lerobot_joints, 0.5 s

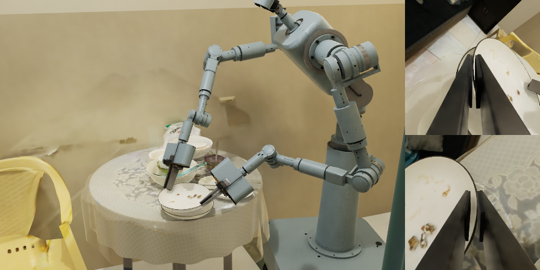R joints -141 -105 -48 58 78 -13 -112, 587 147 74, 34 49 -80, 56 -79 -25, 8. L joints -114 -81 136 -112 60 64 -113, 461 304 77, 81 18 -56, 53 -64 56, 2. Camera 624 1774 882, -10 -93 -34, -99 11 0
{"right_j1.pos": -141.3, "right_j2.pos": -105.2, "right_j3.pos": -48.4, "right_j4.pos": 58.4, "right_j5.pos": 77.6, "right_j6.pos": -13.5, "right_j7.pos": -112.0, "right_grip.pos": 9, "left_j1.pos": -114.3, "left_j2.pos": -80.6, "left_j3.pos": 135.6, "left_j4.pos": -111.6, "left_j5.pos": 60.4, "left_j6.pos": 64.0, "left_j7.pos": -113.1, "left_grip.pos": 3}

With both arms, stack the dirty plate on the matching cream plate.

{"right_j1.pos": -144.8, "right_j2.pos": -104.8, "right_j3.pos": -46.2, "right_j4.pos": 55.4, "right_j5.pos": 78.0, "right_j6.pos": -14.1, "right_j7.pos": -115.9, "right_grip.pos": 3, "left_j1.pos": -114.4, "left_j2.pos": -80.8, "left_j3.pos": 135.0, "left_j4.pos": -109.0, "left_j5.pos": 61.2, "left_j6.pos": 62.6, "left_j7.pos": -114.9, "left_grip.pos": 0}
